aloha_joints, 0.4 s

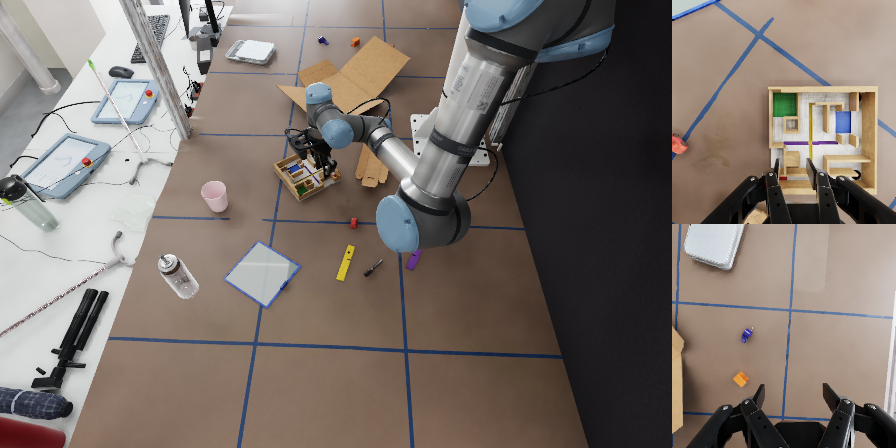R joints 87 -99 103 -91 131 1, 430 -801 205, -2 -5 -100, 9 -100 5, 87. L joints -36 -120 -94 -97 -114 -100, 452 210 44, 0 0 -100, 58 -81 0, 44. Camera 372 1111 1020, 2 -57 -82, -100 -3 -1
[-0.622, -2.093, -1.641, -1.687, -1.989, -1.737, 0.50, 1.514, -1.735, 1.793, -1.581, 2.290, 0.010, 0.99]

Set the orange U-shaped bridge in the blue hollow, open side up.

[-0.616, -2.093, -1.616, -1.713, -1.985, -1.742, 0.50, 1.514, -1.735, 1.793, -1.581, 2.290, 0.010, 0.99]
